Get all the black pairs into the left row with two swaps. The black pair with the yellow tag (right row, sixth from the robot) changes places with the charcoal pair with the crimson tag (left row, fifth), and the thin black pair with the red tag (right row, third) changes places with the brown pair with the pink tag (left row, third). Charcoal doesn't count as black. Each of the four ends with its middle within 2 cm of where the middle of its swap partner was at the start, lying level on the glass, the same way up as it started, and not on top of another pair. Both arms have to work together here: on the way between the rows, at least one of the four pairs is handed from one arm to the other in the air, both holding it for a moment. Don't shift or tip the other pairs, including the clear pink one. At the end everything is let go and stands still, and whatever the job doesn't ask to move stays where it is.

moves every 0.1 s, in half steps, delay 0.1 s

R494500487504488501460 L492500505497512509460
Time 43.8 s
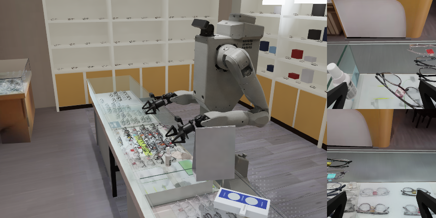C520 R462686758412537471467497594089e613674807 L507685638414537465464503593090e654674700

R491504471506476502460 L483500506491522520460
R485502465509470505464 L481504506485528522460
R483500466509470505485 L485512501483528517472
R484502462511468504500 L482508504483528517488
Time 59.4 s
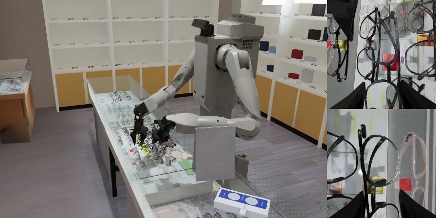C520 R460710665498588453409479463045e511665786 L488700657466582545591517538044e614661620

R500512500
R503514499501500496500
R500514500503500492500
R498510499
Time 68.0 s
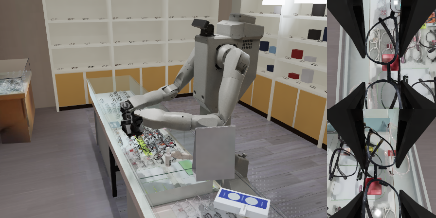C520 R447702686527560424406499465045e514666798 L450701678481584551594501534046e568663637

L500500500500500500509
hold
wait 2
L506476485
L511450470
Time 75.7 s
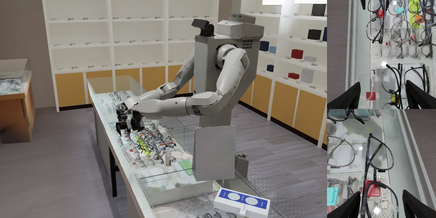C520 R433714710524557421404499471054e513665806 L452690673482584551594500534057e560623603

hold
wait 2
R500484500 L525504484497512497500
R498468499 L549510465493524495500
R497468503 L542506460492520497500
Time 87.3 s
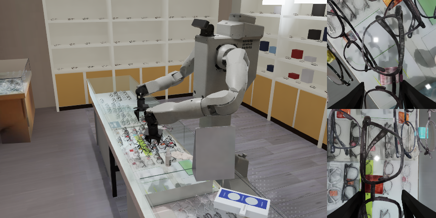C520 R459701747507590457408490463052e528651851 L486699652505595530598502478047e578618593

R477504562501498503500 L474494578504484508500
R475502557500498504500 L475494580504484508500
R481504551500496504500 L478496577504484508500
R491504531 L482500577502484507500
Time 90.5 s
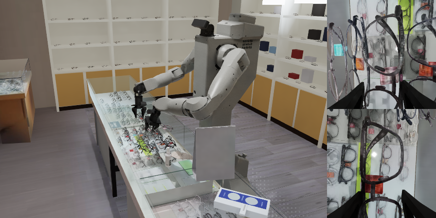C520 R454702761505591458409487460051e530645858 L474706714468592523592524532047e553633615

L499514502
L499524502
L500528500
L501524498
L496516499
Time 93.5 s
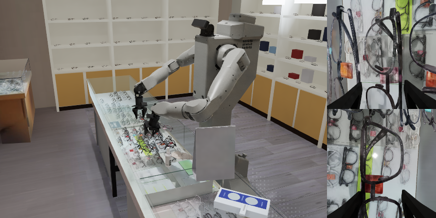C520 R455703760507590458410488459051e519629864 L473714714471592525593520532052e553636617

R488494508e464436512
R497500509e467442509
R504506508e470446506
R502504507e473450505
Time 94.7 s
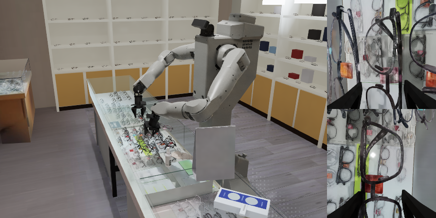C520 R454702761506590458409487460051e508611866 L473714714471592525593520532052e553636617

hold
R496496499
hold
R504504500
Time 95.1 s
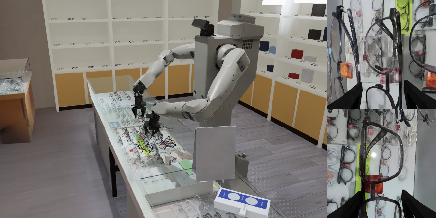C520 R453702761505590458409487461051e508611866 L473714714471592525593520532052e553636617

R504504501
hold
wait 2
L500482500
L498464499
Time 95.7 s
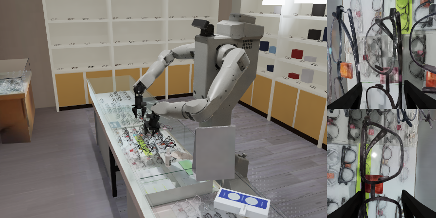C520 R454702761506590458409487460051e508611866 L473714714471593525593520532052e553636617

L498442499
L494426500
L490444464
L488468434502500501500
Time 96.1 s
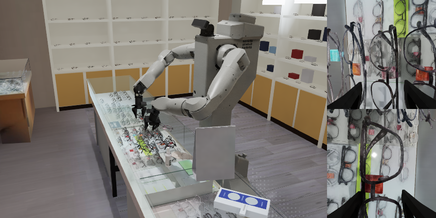C520 R454702761506590458409487460051e508611866 L474704716472592526593519531052e552633615

L488484412501498496500
R509500476501504498500 L484486405501496496500
R518500451501508498500 L481480412
R522500436499510497500 L483478419503498499500
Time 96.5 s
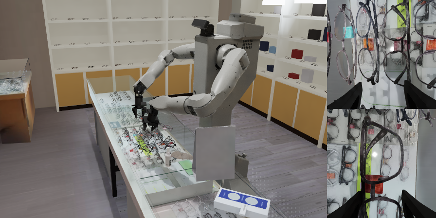C520 R454702760505591459408488463051e508611866 L472700702475593528593516532052e556626608

R532500420497508497500 L486480418
R526500422500510496500 L486482418503498499500
R529500421501510496500 L486482418503500497500
R519500447 L487488442e525494484
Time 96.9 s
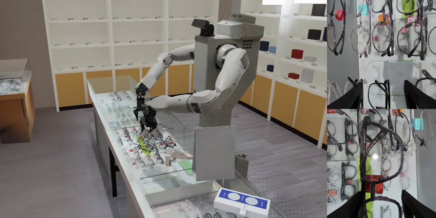C520 R458702746503591458405490470051e504616860 L470697688477592531594513532052e561620601

R522500446499504497500 L485486441e526498486
R522500440499508497500 L491488437503498499500
R524502428501512498500 L503496429505500493500
R533500416500510496500 L491486416
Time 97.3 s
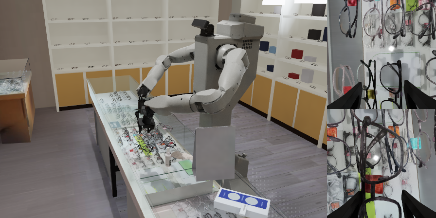C520 R461702736502591458403491476051e501621854 L468694678478592533594511532052e565617598

R536500415498508495500 L481480408500496500500
R532500420498510495500 L482474415503498499500
R531500422500510496500 L485478420e522490487
R533502423500510496500 L486480418503498499500e521494489
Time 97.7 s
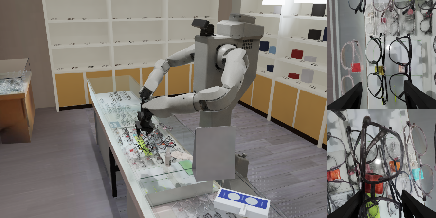C520 R466702721501591458402493484051e498628845 L466691663481592534594508532052e569613594

R532502420500510496500 L487484420503498499500
R523502449499506497500e485516460 L502500449
R523504449499506497500e485512460 L496494447501498496500
R519500443501510498500 L491482439
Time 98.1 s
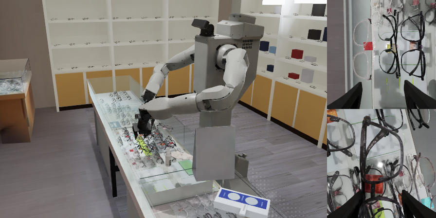C520 R473703708501590457401496489051e496635835 L464689650482592536594505533052e572612593

R508492426500512500500 L484476422503500499500
R532496414498508495500 L482476417503498499500
R541502417498508493500 L486478416
R533504427501510496500 L487480420503498499500
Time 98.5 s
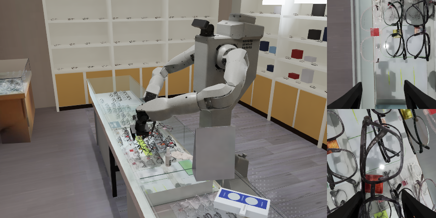C520 R477703696500590457400499498051e493638825 L462686638485591538594502533052e573609592

R502486448499506502500e460472451 L491486450
R500480442497506503500 L490486452
R509488435498510499500 L493486449501500498500
R522504429501512498500e485506431 L491482439503500497500
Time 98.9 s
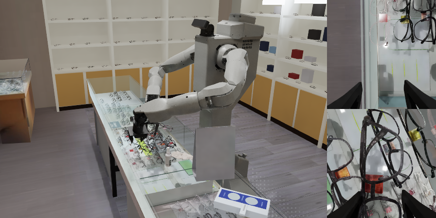C520 R478701685496590457400498505051e487636815 L461684627486591540594500533052e573607591

R544504420500506494500 L488486453
R536492415497508497500 L494492483
R522492418496510499500 L499496504
R526498422499510497500e498510425 L498498506
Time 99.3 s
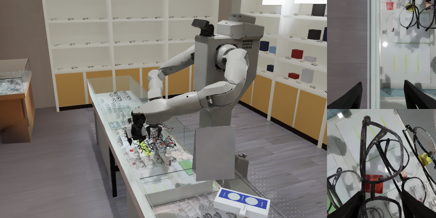C520 R484702671496590457401501512051e486639801 L460682618486591540594499535052e573606591

R534504425500510496500e499506423
R537502422500508496500
R518492445496506499500
R517494449498506499500e492486448
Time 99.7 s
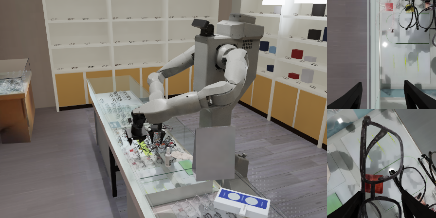C520 R489702657495590457402503519051e486641788 L460682619486591540594499535052e573606591

R520502452499508497500e486478446
R512502451502506501500
R508482443496506500500
R511488457e490478458
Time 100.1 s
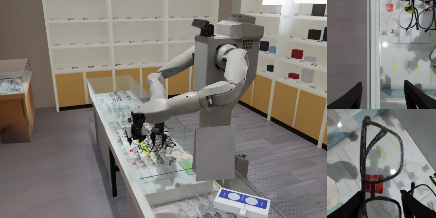C520 R492703649494590457403505525051e485639779 L460682619486590540594499534052e573606591

R509510480e484472473
R498514495
R488504491
R494514498
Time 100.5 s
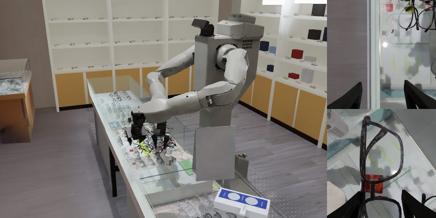C520 R494704645494590457403506525051e484636774 L460682619486590540594499534052e573606591

R498516499e496492494
R499518502e495492496
R500514500
R498502493
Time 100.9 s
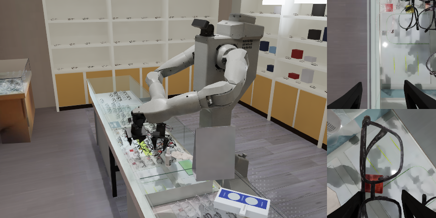C520 R493708646494590457403505526051e484636774 L460682619486590540594499534052e573606591

R500498494
R501498496
hold
hold
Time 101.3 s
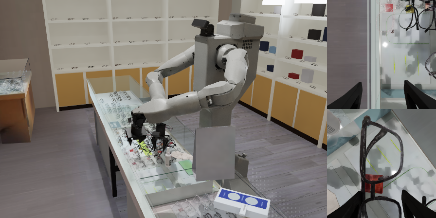C520 R493708645493590457403505526051e484636774 L460682619486590540594499534052e573606591

hold
R502512501
R503522503
R504526506
R507526509
R508522507
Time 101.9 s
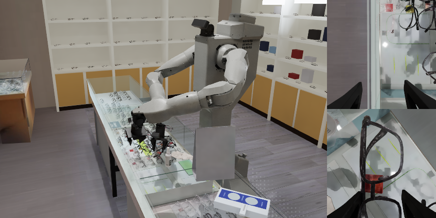C520 R492710645493590456403505526051e484636774 L460682619486590540594499534052e573606591

R504518506
R503512503e511516506
R504514501e513518505
R507520505
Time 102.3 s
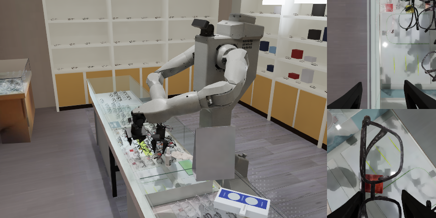C520 R493713645493590456403505526051e485638774 L460682619486590540594499534052e573606591

R504516506
R503508503500502500514
R502504501500502500509
R504504501500500500505
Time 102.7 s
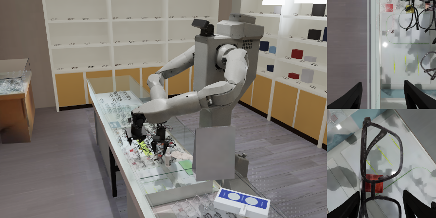C520 R493715646493590456404505526058e486640774 L460682619486590540594499534052e573606591

R504502501
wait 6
R497482501
R497466501
R500444500
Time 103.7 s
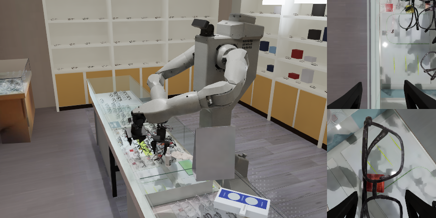C520 R494714646493590456403505526061e486639774 L460682619486590540594499534052e573606591

R494430500
R482426525
R479428550
R474432569e459440566
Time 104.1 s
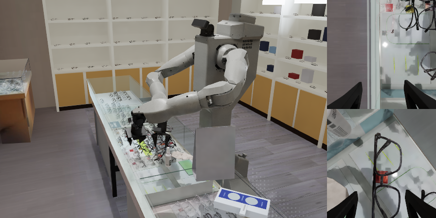C520 R495701647494589455403506525061e483636778 L460682619486590540594499534052e573606591

R469434574e456432567
R466430562
R468430552
R481464534
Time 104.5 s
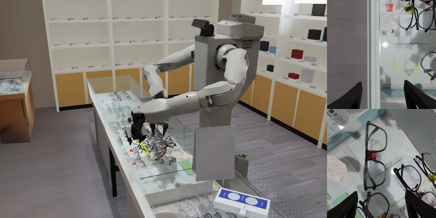C520 R491688659493589456403505525061e477626789 L460682619486590540594499534052e573606591

R494490517e489478513
R500506506e494486500
hold
R496490494
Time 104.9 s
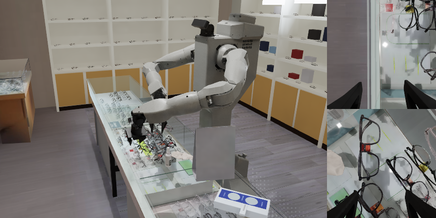C520 R489687664493590457404505526061e476623793 L460682619486590540594499534052e573606591

R498492495
hold
hold
hold
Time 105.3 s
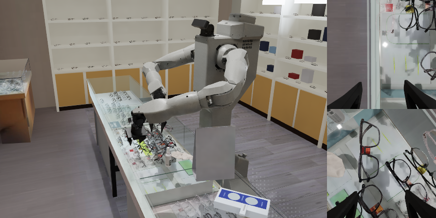C520 R489685663492590456404504526061e475622793 L460682619486590540594499534052e573606591

hold
hold
hold
hold
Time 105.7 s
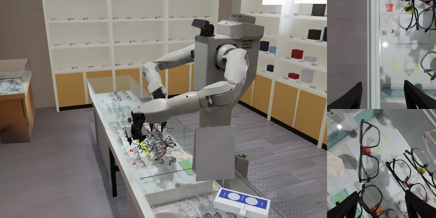C520 R489685663492590456404505526061e475622793 L460682619486590540594499534052e573606591

hold
hold
hold
hold
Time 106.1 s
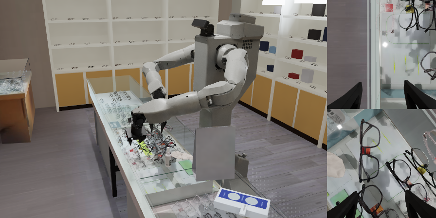C520 R489685663492590456404505526061e475622793 L460682619486590540594499534052e573606591

hold
hold
hold
hold
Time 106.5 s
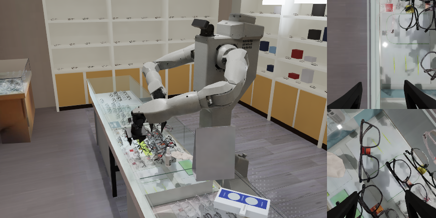C520 R489685663493590456404505526061e475622793 L460682619486590540594499534052e573606591

done
